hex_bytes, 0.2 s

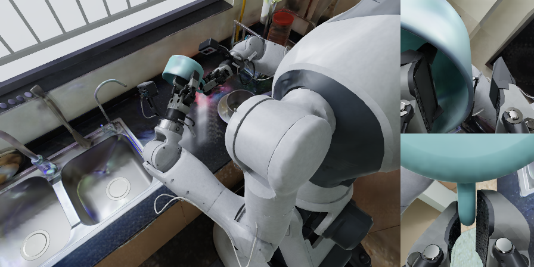R 11 548 527, -67 4 -74, -53 67 52, 11. L -28 461 496, 34 -40 85, 56 -64 -52, 37. Camera 813, 0 84 54, 100 0 0

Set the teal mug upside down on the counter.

800800800800800800FFF80F80D6A57EA808804B06
